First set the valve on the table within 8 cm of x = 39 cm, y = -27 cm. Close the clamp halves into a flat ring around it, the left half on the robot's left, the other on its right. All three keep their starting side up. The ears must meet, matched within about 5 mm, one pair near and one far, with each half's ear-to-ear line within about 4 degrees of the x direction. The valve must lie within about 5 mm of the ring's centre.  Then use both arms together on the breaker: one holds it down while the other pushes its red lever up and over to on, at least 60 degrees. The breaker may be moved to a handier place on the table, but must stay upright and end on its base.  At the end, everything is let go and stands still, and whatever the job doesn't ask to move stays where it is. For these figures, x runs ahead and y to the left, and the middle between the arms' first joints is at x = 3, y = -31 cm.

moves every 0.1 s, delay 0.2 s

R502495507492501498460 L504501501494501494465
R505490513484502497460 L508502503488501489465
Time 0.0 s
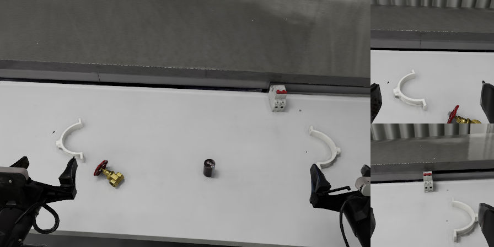C549 R580630332497516599600507502096 L433630336506521598600499494097

R508484522479503496463 L510502504483501484479
R511475529479504495482 L513493506483500482500
R514478535479504496493 L513487508484499482500
R516483538478504497500 L513487509484498483500
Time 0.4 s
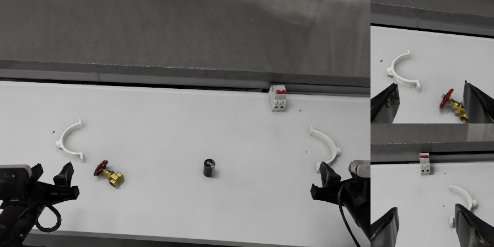C549 R581631335499536593600504499048 L435636336508537593599488496063

R517491541479503497500 L514488510484497484500
R517495542480502499500 L515490511483496484500
R518500541481502500500 L515491512482495485500
R519503539482503500500 L515493512482494486500
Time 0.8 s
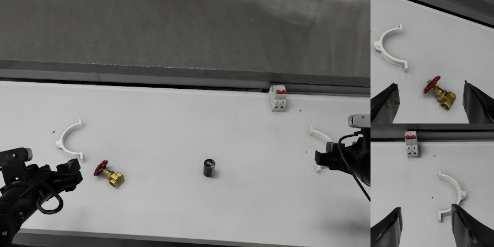C549 R586629346504560580600500495045 L438637337513555583596472504063

R519508536483503500500 L515495513482492488500
R519509534484503500500 L514496513481491490500
R521512531485503500500 L514498514481489491500
R522513529485503501500 L513500514481489493500
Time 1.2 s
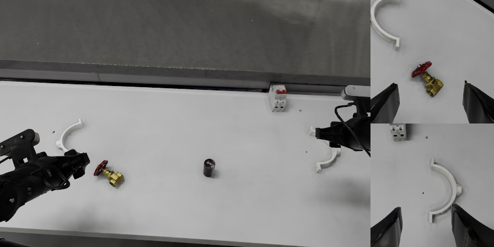C549 R592635358505578563600499493045 L443639339516571569590461520063

R522515526486503501500 L514502513481488495500
R522516524486502501500 L514504513481487496500
R521517521487502501500 L514506512481485498500
R521517518487502501500 L513508512481484499500
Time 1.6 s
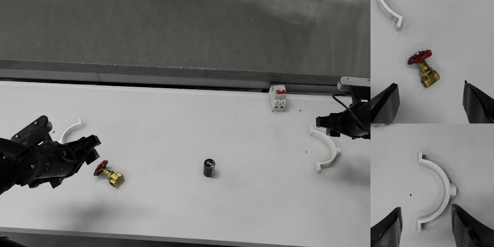C549 R598645367505588546599500490045 L447642343513584552583462541063

R521517515488501501500 L513509511482483502500
R520514512489501501500 L511509509483484503500
R515505507492501501500 L508504506488488504500
R509492503496500500500 L506504504489488505500
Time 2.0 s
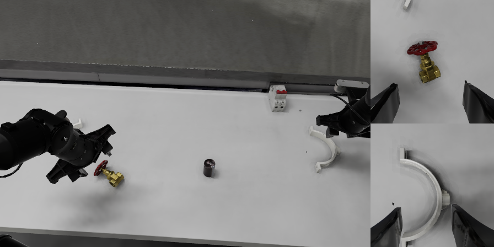C549 R604658374503595531599500488045 L452648346506594534573473562063

R505483500 L506505503489489506500
R504478499 L505505502490488506500
R503478498 L503503501491490507500
R503478498 L502499499493491507500
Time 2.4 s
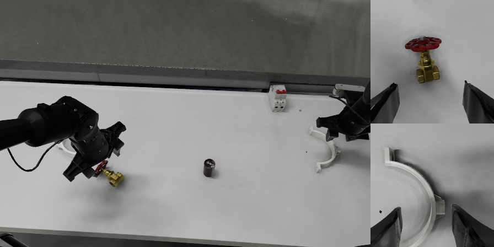C549 R606663375503597525599501487045 L455654349499598522565484574063

R503478498 L500497498494493507500
R502480498 L499495498495493506500
R501485498 L498495498495494506500
R501492498 L498495498495494507500
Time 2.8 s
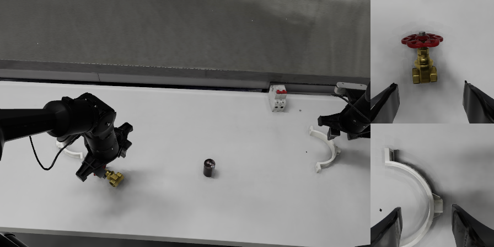C549 R607660375503597525599501487045 L458658350493599516558491581063

R500497499 L497493497495495507500
L496490496497496506500
L494487496498498505500
L494486495498499504500
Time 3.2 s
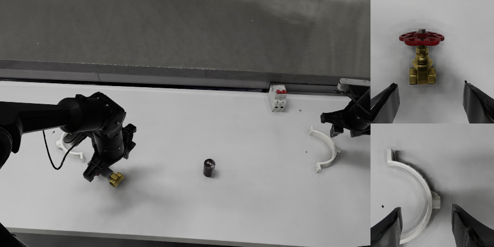C549 R607658375503597526599500488045 L459661351490599512554496584063

L494486496498499504500
L494486496498500504500
L494488495498500504500
L494491494498499503500
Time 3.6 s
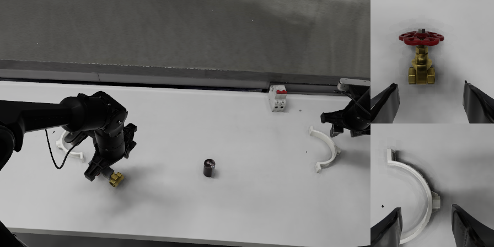C549 R607657375503597526599500488045 L459660351489599511553496585063

L495494494
L496497496
L498499498
hold
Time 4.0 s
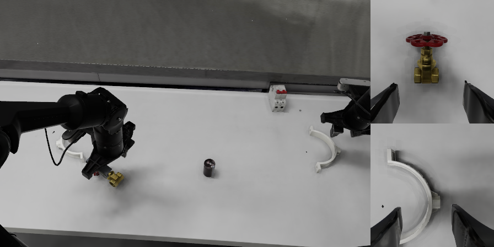C549 R607657375503597526599500488045 L458658350486599510553499585063

hold
hold
R502513501 L500513500
R504526502501501500500 L500526499
R504538502 L501538499
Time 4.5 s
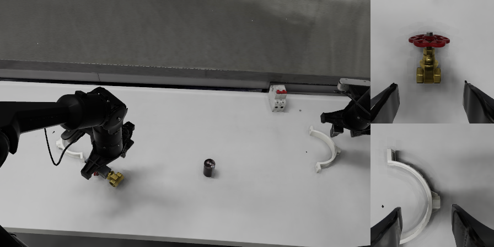C549 R607657375503597526599500488045 L458657350486599510553499585063

R503546500 L501544498
R502542499 L501540499
R502536499 L501535499
R502524498 L500523498
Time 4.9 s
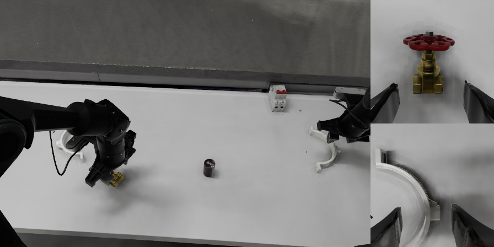C549 R608667376504596527599499488045 L458667350485598510552499585063

R501515498 L500514497
R501509497 L500507497
R501507497 L500506496
R501506496499501501460 L500505496499501500460
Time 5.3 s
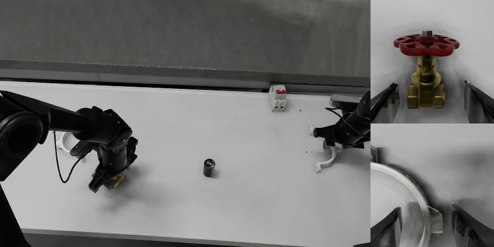C549 R608673376504596528599499488045 L458673351486598511553499585063

R501506496499501501460 L500505496499501500460
R501505497499501501470 L499503497499501500460
R500503497499501501483 L499501498499501500467
R500502497499500500483 L500501498499501500467
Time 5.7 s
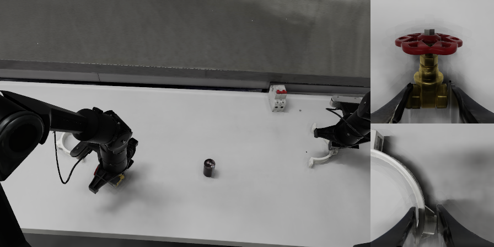C549 R609673376504596528599500487018 L458673350486598510553499585034

R500502497499500500483 L500501498499500500467
R497490497 L501489499499502500490
R494478497 L503478501499503500490
R483476498 L510476506499509500490
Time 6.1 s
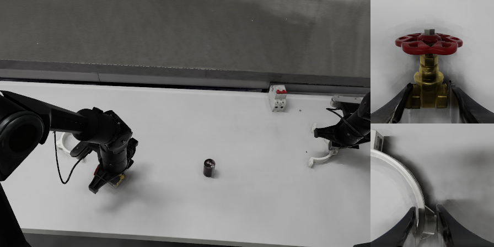C549 R609673376504596528599500487018 L458673350485598510553499585034

R473476501 L519476513501513500490
R463482505501498500490 L526483519501519499490
R459487506 L530488522501522499490
R457490505 L532492523500524500490
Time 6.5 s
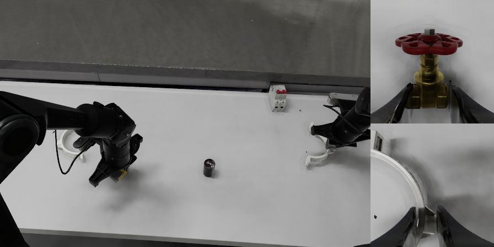C549 R604669375503597526599501487018 L461669352486598511562500579034

R456491504501499500490 L533494523500524500490
R456491504 L533493524501524500490
R457492503501498500490 L533492525501524500490
R457491504 L534492525501524499490
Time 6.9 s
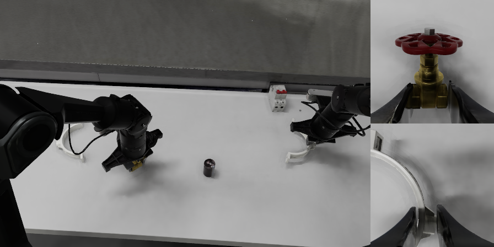C549 R590668377502597526599501488018 L471668359489599513580501560034

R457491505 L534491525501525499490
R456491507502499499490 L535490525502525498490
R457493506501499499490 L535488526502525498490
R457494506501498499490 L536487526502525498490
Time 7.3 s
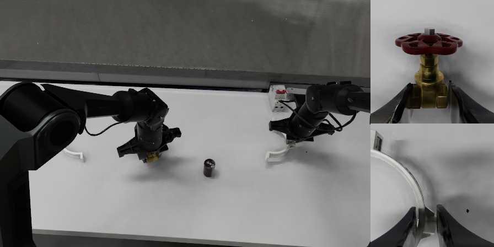C549 R576668377501596526599501490018 L481669365492599514593502536034

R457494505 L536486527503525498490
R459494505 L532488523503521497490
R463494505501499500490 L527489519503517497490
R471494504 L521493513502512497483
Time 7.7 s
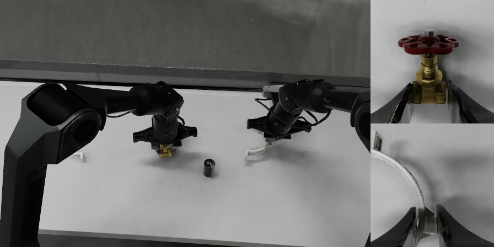C549 R562668379501596526600501492018 L491670373496599515600503509025

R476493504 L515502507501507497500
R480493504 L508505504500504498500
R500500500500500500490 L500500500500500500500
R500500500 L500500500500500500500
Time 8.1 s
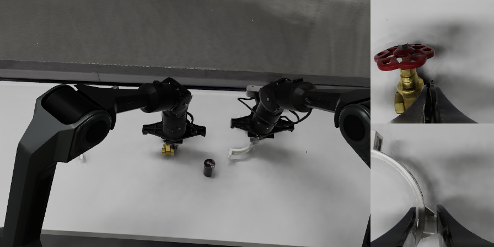C549 R552668380500597526600502492018 L496672375498599514600503496000

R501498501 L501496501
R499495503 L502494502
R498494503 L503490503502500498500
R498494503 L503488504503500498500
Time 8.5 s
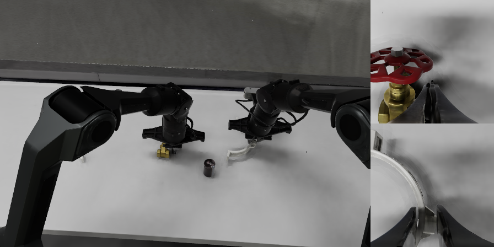C549 R552670379500597525600502491018 L495675374496599512600505496000

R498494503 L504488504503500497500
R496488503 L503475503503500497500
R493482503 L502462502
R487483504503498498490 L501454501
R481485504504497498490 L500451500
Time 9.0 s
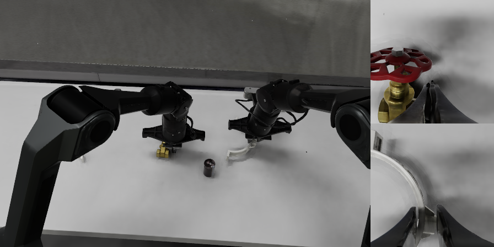C549 R551669380500597525600502491018 L495673374497599513600504496000

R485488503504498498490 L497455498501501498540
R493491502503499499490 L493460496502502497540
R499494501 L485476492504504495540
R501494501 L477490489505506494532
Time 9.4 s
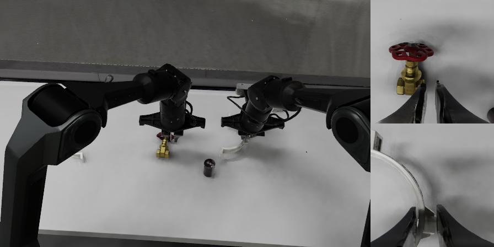C549 R546666380500596527600501494017 L495660374497599514600503495020

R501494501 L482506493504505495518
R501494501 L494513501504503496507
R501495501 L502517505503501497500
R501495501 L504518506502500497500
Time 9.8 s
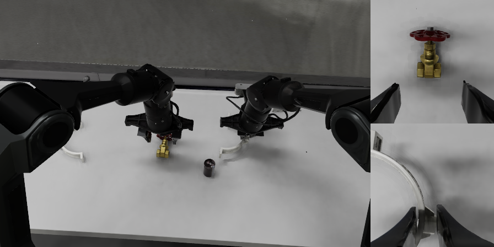C549 R546666380501596528600501494017 L488657370501599516599501490061

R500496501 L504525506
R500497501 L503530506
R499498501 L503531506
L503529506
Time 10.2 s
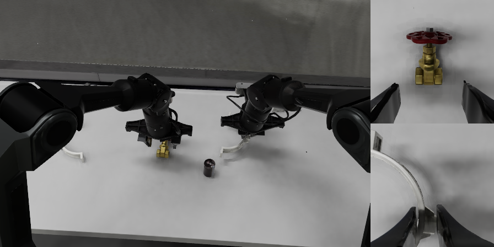C549 R547665381501596528600500494017 L488663370503598518599499489061

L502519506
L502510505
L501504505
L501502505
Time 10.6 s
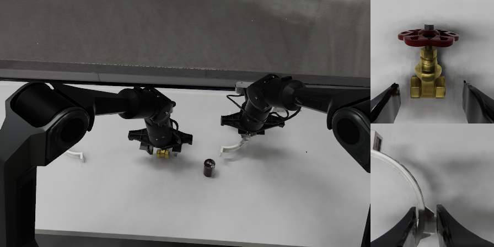C549 R547665381501596528600500494017 L488671370503598517599499489061

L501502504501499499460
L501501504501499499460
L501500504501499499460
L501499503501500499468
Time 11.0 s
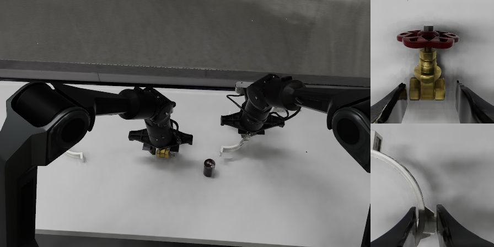C549 R547665381501596528600500494017 L489671370503598518599499489041

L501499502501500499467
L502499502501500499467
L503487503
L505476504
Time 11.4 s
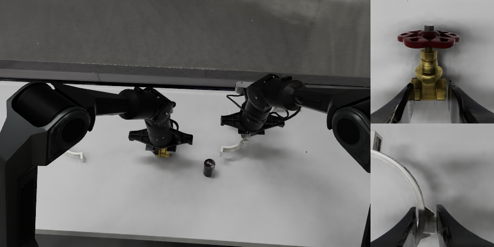C549 R547665381501596528600500494017 L489671370503598518599499489033

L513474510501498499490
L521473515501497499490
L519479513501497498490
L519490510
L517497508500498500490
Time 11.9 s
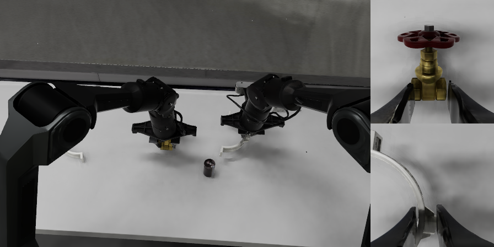C549 R547665381501596528600500494017 L492666374503598519600498492033

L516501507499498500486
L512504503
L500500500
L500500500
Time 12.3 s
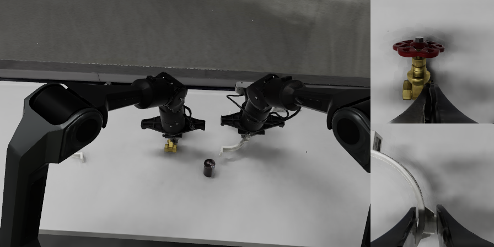C549 R547665381501596528600500494017 L497667377504598519600497494000

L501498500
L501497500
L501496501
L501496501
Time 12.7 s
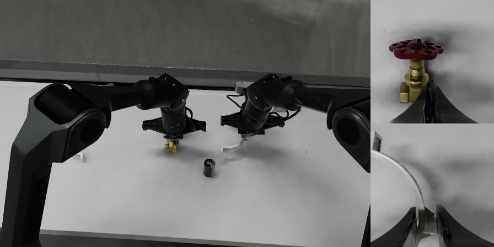C549 R547665381501596528600500494017 L497668377503598518600498494000

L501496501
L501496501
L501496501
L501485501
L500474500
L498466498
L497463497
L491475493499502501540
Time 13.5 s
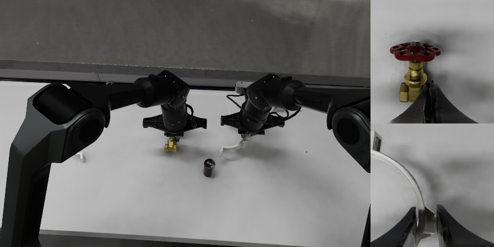C549 R547665381501596528600500494017 L497664378503598519600498495000

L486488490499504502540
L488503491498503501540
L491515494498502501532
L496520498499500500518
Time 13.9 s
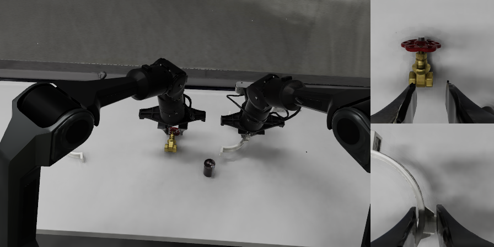C549 R547665381501596528600500494017 L495657376503598519600499492036

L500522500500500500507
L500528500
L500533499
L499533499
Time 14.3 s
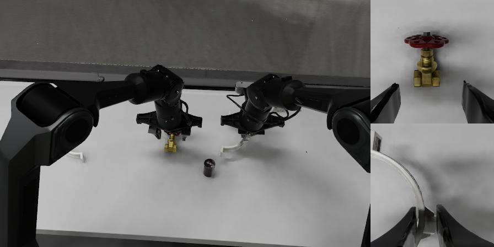C549 R547665381501596528600500494017 L494662376503598518599499490061

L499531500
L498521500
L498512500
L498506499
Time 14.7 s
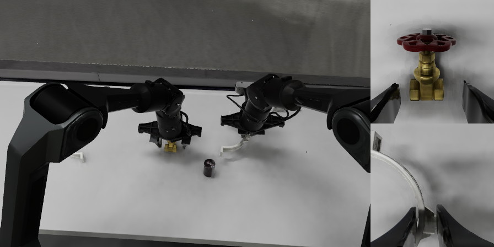C549 R547665381501596528600500494017 L494671376503598518600499490061

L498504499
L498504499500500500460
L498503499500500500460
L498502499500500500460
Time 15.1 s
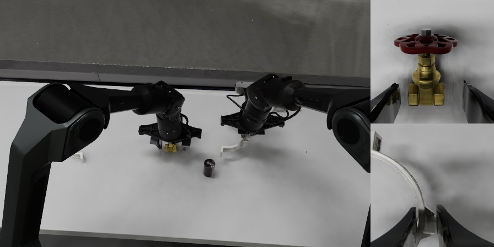C549 R547665381501596528600500494017 L494672376503598518600499490054

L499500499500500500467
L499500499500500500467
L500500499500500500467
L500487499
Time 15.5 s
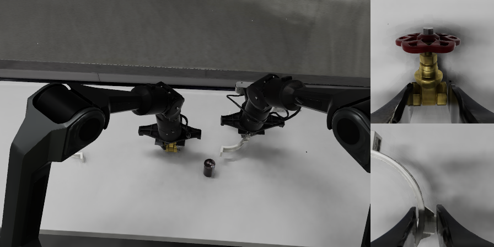C549 R547665381501596528600500494017 L494672376503598518600499490034

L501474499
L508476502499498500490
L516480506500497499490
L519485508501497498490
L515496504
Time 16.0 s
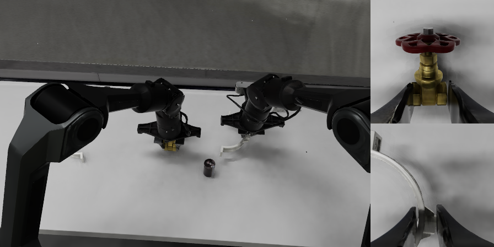C549 R547665381501596528600500494017 L494670376501599517600500492034

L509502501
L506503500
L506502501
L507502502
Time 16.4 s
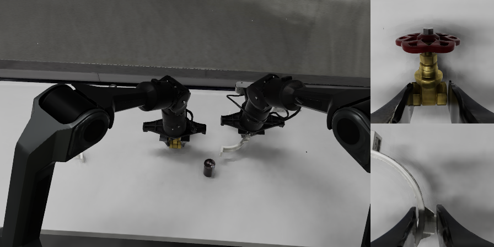C549 R547665381501596528600500494017 L497670377501599516600500494034

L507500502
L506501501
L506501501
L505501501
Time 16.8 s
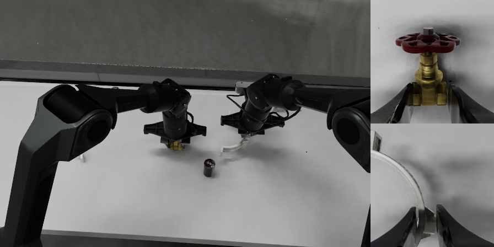C549 R547665381501596528600500494017 L497672377501599517600500494034

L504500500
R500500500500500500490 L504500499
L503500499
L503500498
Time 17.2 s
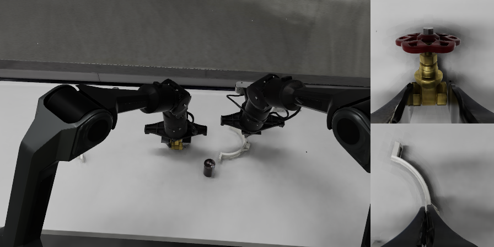C549 R547665381501596528600500494000 L498672378502598518600499494034

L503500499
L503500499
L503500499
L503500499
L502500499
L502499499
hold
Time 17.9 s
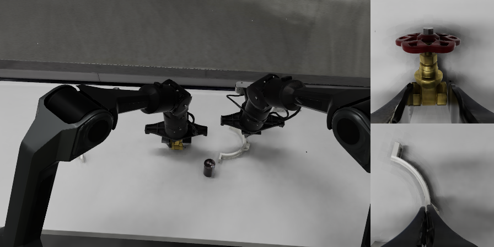C549 R546665381501596528600500494000 L498672377502598518600499494034

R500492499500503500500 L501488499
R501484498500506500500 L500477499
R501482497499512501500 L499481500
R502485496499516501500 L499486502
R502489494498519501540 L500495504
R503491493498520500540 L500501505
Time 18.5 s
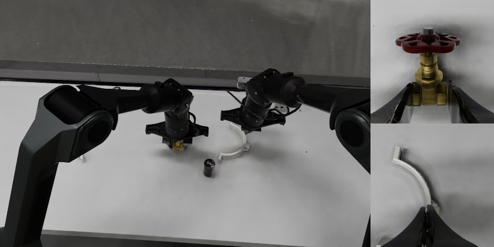C549 R546661381503596528599501486000 L498672376501599516600500494034

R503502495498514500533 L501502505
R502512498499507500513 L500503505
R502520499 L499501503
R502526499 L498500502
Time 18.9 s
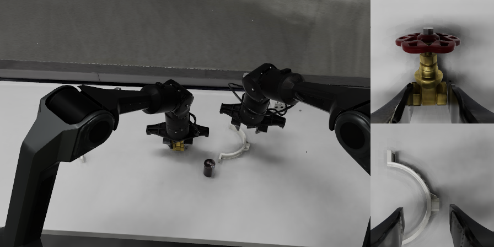C549 R546658379507596527595502468042 L499672377502599517600499493034

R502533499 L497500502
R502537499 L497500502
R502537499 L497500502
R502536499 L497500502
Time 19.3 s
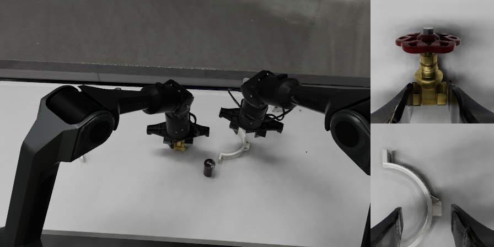C549 R546664380507596527594503467043 L499672377502598517600499493034

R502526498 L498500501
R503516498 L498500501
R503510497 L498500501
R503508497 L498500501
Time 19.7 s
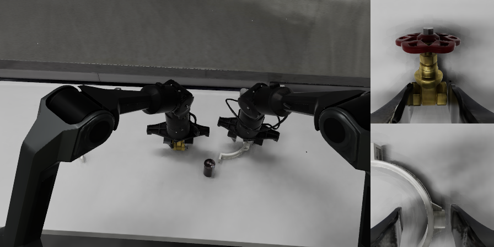C549 R546672380507596527594503467043 L499672377503598518600499493034

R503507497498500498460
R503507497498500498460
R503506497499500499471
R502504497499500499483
